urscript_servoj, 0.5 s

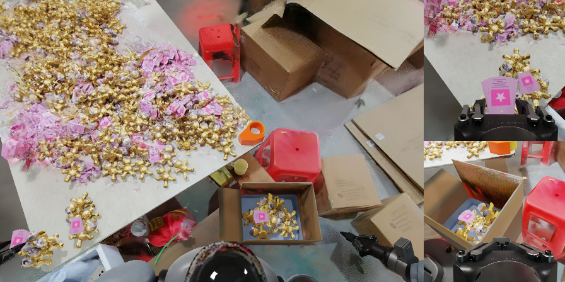R joints -137 46 96 105 37 -16 -67, 199 -479 404, 46 46 -75, 57 -81 -15, 0. L joints 19 41 68 -78 -81 -3 57, 98 733 474, 48 -8 -87, -10 -99 4, 53. Camera 78 20 1470, 42 2 -91, 5 -100 0
servoj([-2.3942, 0.8009, 1.6680, 1.8375, 0.6432, -0.2714, -1.1738]) # right
rq_move(255) # right
servoj([0.3243, 0.7173, 1.1789, -1.3633, -1.4119, -0.0517, 0.9934]) # left
rq_move(124) # left

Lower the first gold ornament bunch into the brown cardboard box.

servoj([0.3330, 0.8765, 1.0594, -1.4498, -1.4507, -0.0611, 1.2207]) # left
rq_move(224) # left
